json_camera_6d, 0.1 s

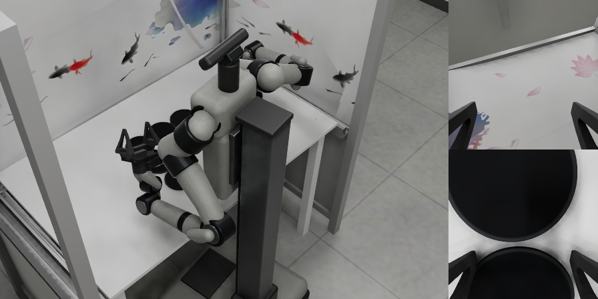R 78 -259 2412, -18 50 84, 76 -47 45, 89. L -266 -62 1743, -8 -96 -28, 64 -27 73, 89. Base. Camera 1573, 0 -69 -72
{"right": {"position": [0.078, -0.259, 2.412], "rotation": [-0.625, -0.722, 0.296, 0.759, -0.473, 0.448], "gripper": 0.089}, "left": {"position": [-0.266, -0.062, 1.743], "rotation": [0.768, 0.115, -0.630, 0.635, -0.266, 0.725], "gripper": 0.089}, "base": [0.000, 0.000, 0.000]}

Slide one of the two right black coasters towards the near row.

{"right": {"position": [0.081, -0.258, 2.410], "rotation": [-0.608, -0.739, 0.290, 0.771, -0.464, 0.436], "gripper": 0.089}, "left": {"position": [-0.266, -0.062, 1.743], "rotation": [0.769, 0.113, -0.630, 0.634, -0.267, 0.726], "gripper": 0.089}, "base": [0.000, 0.000, 0.000]}
